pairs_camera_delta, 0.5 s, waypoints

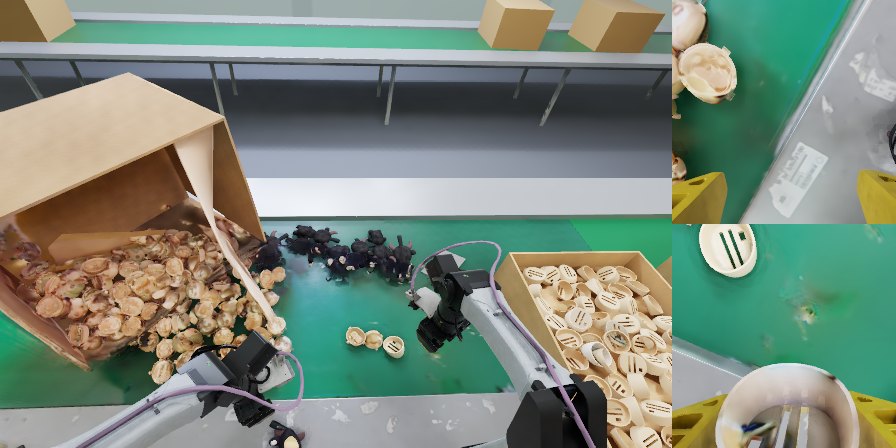R 247 270 778, 3 64 77, 82 -46 35, 53. L -176 381 728, 11 52 84, 52 70 -50, 66. Camera 907, 3 -70 -72

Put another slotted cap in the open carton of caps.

R: position x=+160 y=+17 z=-52 rotation rx=+0.3 ry=+19.0 rz=+18.9 grip=-31 | L: position x=+90 y=-26 z=+12 rotation rx=+2.1 ry=+19.5 rz=+29.2 grip=+1
